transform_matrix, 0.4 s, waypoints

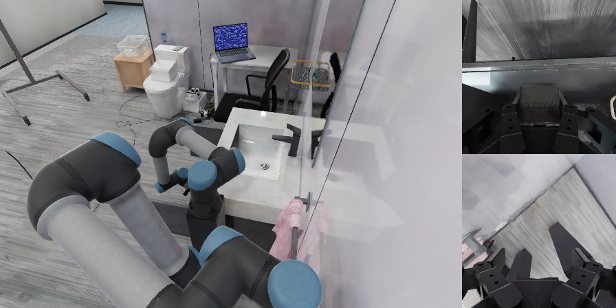R 324 -245 878, -1 0 -100, -64 -77 1, 85. L -139 642 80, 84 -10 -53, 12 99 -1, 42. Camera 269 -397 1557, -16 70 -69, 97 23 0
right matrix: 0.770 -0.638 -0.014 0.324 -0.638 -0.770 -0.003 -0.245 -0.009 0.011 -1.000 0.878; gripper: 0.085
left matrix: -0.528 0.117 0.841 -0.139 0.054 0.993 -0.104 0.642 -0.847 -0.009 -0.531 0.080; gripper: 0.042

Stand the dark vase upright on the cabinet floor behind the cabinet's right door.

left matrix: -0.496 0.170 0.851 -0.128 0.086 0.986 -0.146 0.629 -0.864 0.001 -0.504 0.063; gripper: 0.002
